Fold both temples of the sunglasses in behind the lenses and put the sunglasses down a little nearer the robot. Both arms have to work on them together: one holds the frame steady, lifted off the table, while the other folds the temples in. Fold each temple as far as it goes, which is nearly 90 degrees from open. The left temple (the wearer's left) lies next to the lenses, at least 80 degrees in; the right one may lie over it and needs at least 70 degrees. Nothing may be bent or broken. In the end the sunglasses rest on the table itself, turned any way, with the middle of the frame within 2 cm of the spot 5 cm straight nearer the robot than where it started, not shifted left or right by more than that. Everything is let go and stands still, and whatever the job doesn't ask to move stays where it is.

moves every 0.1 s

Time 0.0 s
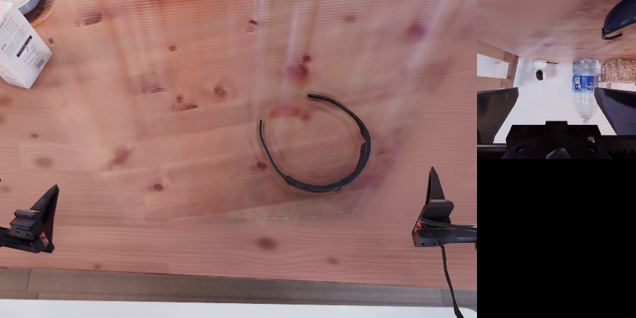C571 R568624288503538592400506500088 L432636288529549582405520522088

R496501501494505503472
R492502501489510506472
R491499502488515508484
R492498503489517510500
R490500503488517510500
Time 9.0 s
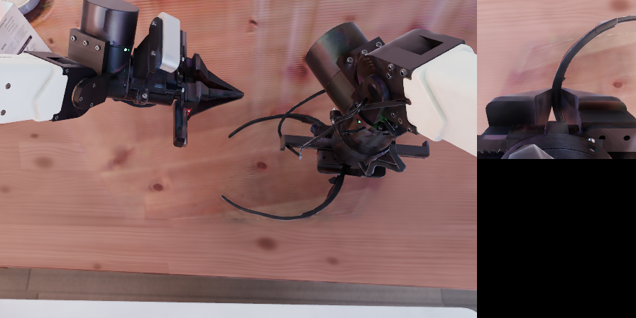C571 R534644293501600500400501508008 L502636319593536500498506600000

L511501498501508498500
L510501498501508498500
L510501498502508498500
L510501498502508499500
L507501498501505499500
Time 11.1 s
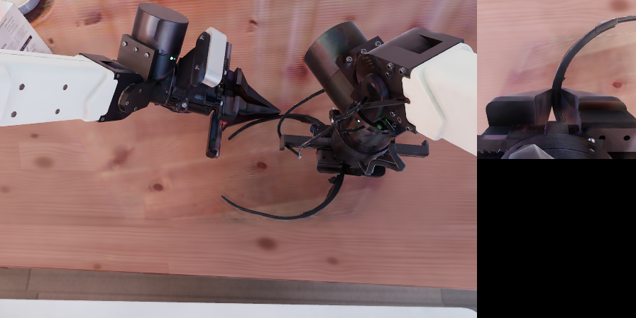C571 R534644293501600500400501508008 L514640313593534488511504599000

L502502479
L505499478
L511499480
L515498483
L514498490
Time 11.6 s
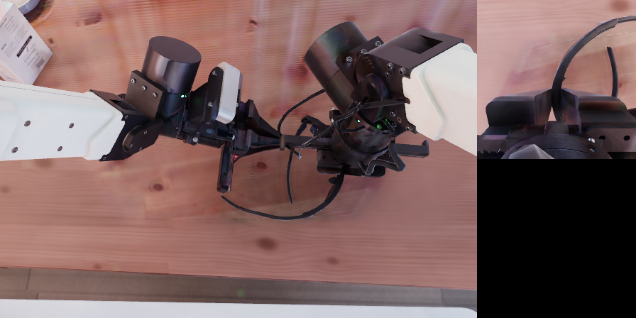C571 R534644293501600500400501508008 L518640302593534488512504599000

L512498495
L507499500
L503499501
L501500503
L501500503
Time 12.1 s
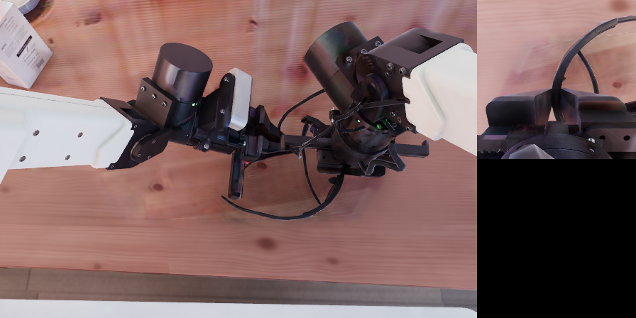C571 R534644293501600500400501508008 L521640301593534488511504599000

L501500503
L500500503
L490496499
L480492496
L475488486
L476487476
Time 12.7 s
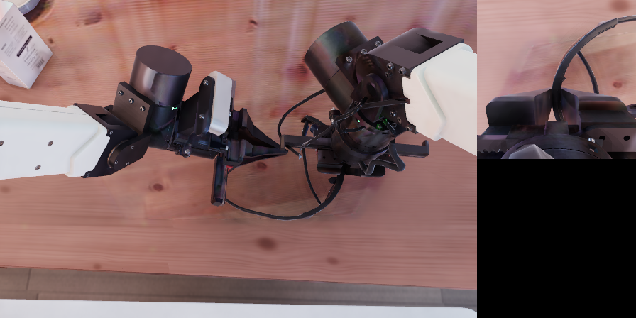C571 R534644293501600500400501508008 L514637297593535490510504599000

L481488475
L487492473
L490496467
L491498468
L494501471
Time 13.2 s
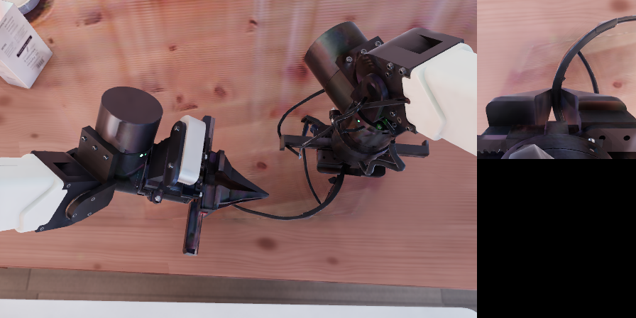C571 R534644293501600500400501508008 L508634282593534488512504599000

L497505469
L499504478
L502506492
L505511499501497500500
L506511505
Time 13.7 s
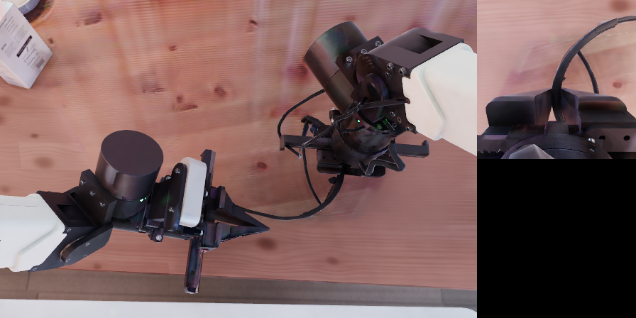C571 R534644293501600500400501508008 L508637273593535488512503599000

L507506513
L505501520
L502501523
L503502523
L506502521
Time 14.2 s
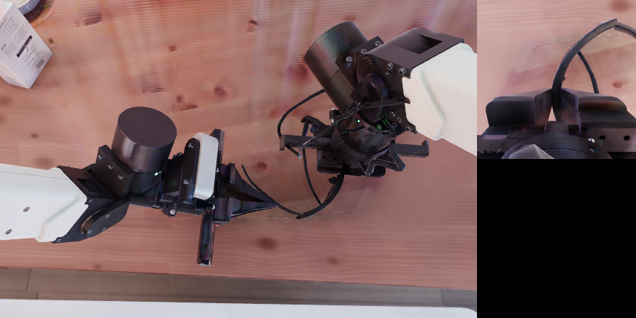C571 R534644293501600500400501508008 L512639281593534490510503599000

L505502515
L505502511
L507501509
L507500508
L506500506
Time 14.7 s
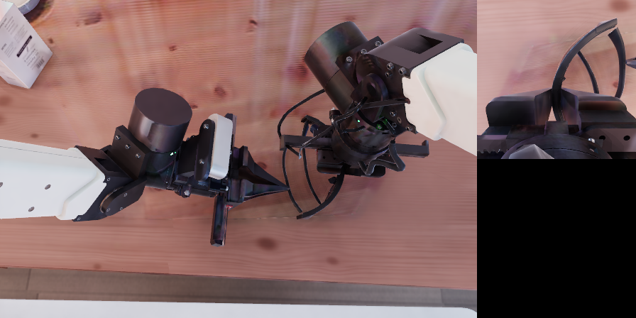C571 R534644293501600500400501508008 L516639287593534489510503599000

L504501504
L504501504
L505501504
L506501504
L504501504
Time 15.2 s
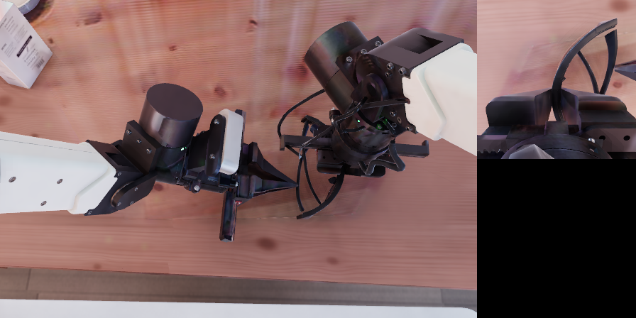C571 R534644293501600500400501508008 L519639288593534488511503599000

L502502503
L500502503
L499502502
L499501502
L499501502
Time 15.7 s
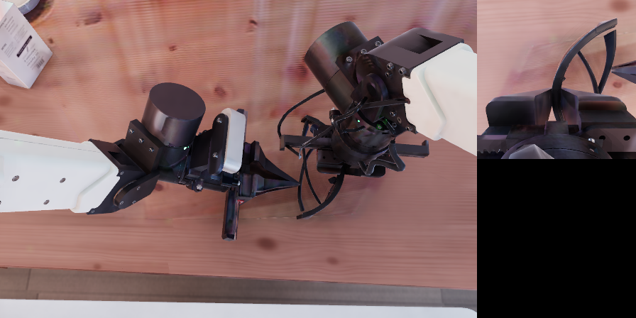C571 R534644293501600500400501508008 L519639288593534489511503599000

hold
hold
hold
hold
R504502494500506499500 L485497501
R508505488500511500500 L470495502
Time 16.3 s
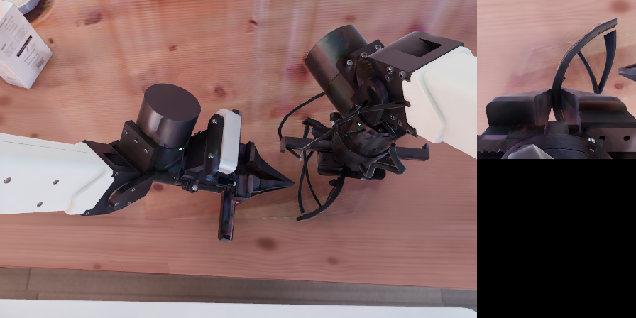C571 R535644291501600499401502511008 L516639289593535490509504600000

R508504490500511500500 L472495501
R508506490501511500500 L472493501501502499530
R509511488501511500500 L470491499501502499530
R510512487501511500500 L468490499500502499521
R508509491501509500500 L475493499
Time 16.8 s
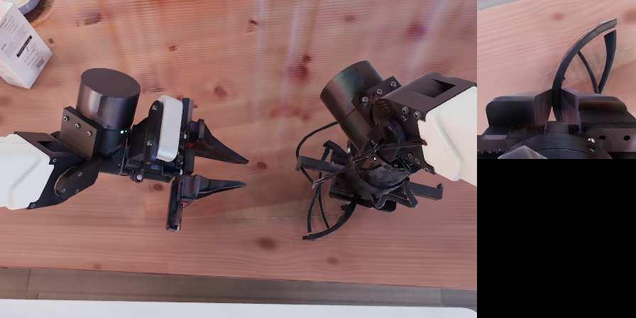C571 R539649284502600498404503526008 L501636291593535492508503600030

R505507495502509501500 L481494497500502499540
R504506497501509500500 L484494497500502499540
R504505497501508500500 L486493498500502499540
R503504498501507500500 L488494498500502499525
R503503498501506500500 L490495498500502499513
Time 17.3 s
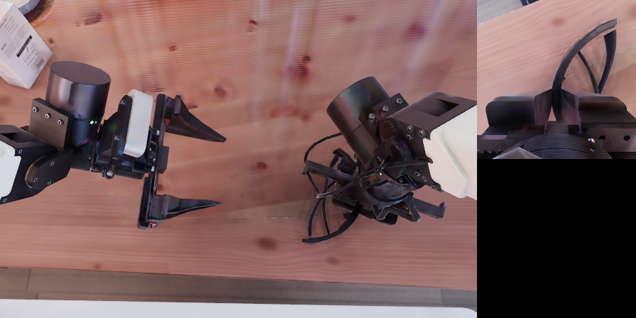C571 R540652282502600498407503536008 L495633291593535491508504600084

R502503499501505500500 L492495499
R502502500501504500500 L495496499
R502502500 L495495499
R501503500 L494494500
R501503501 L494493500
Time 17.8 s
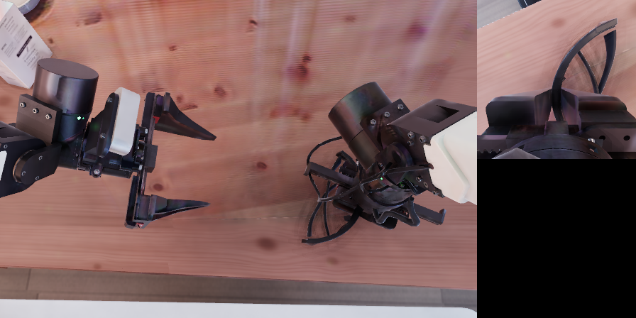C571 R541653281502600499408502540008 L491633291593535490509504600087

R501502501 L496495499
L499496499
L500497499
L500497500
L500496500
L500496500
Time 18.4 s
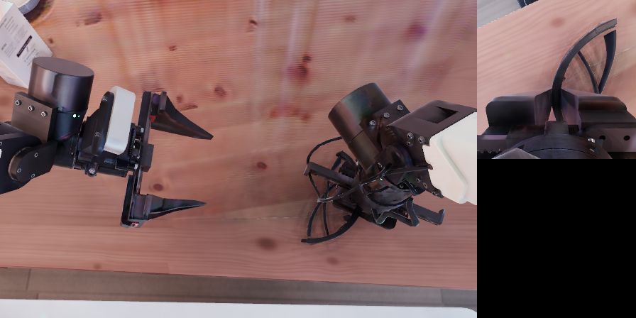C571 R541654281502600499408502540008 L490632291593535490509504599087

L501498499
L501498500
hold
hold
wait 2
R500499500500500500529
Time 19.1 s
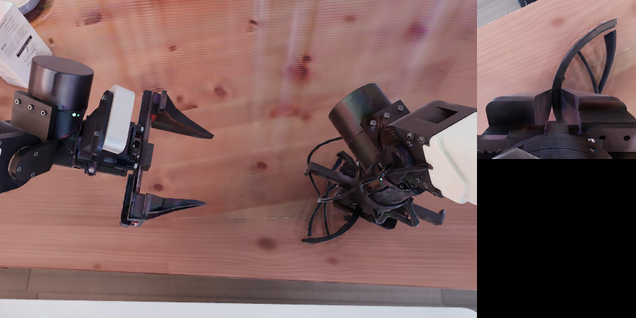C571 R541654281502600499409502541013 L490631291593534489510504599087

R500500500500500500529
R500500500500500500518
hold
hold
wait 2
R500491500
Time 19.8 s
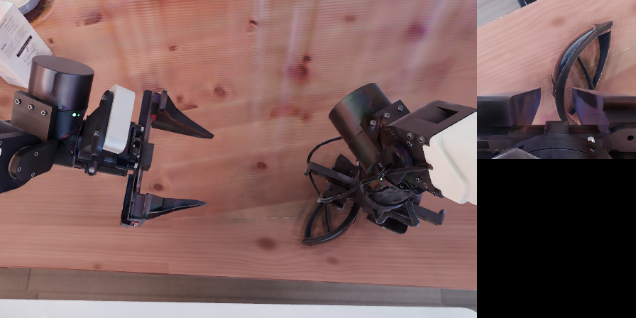C571 R541654281502600499409502541035 L490631291593534489510504599087

R500482500
R501469499500500500505
R502463498499500499505
R507463488498500499540
R513467479498500499540
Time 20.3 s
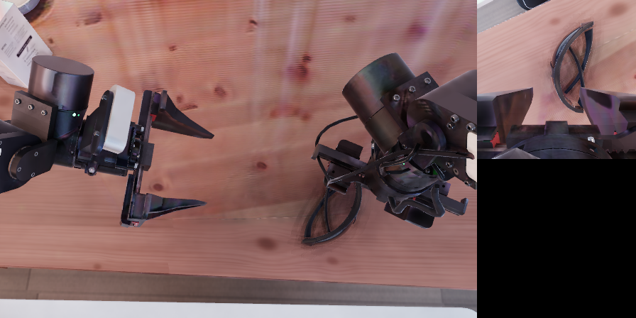C571 R542638281501600501409500541063 L490631291593534489510504599087

R511481482498500499534
R505494492498499499515
R501500498499499499505
hold
hold
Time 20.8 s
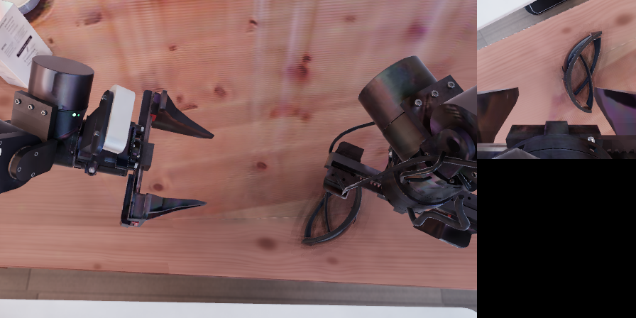C571 R544635277502600500409502541087 L491631291593534489510504599087

hold
hold
hold
hold
hold
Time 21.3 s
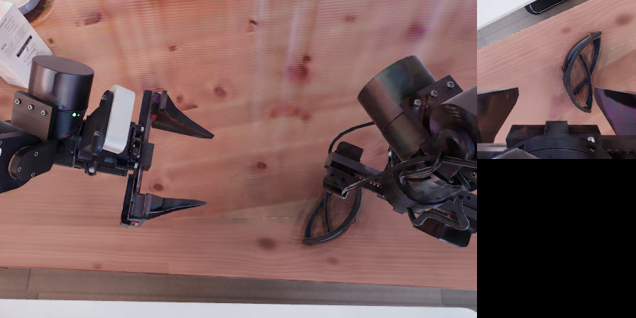C571 R543635277502600500409502541087 L491631291593534489510504599087

hold
hold
hold
hold
hold
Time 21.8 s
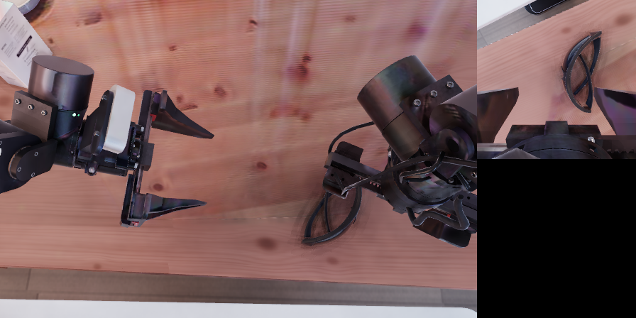C571 R543635277502600500409502541087 L491631291593534489510504599087

done
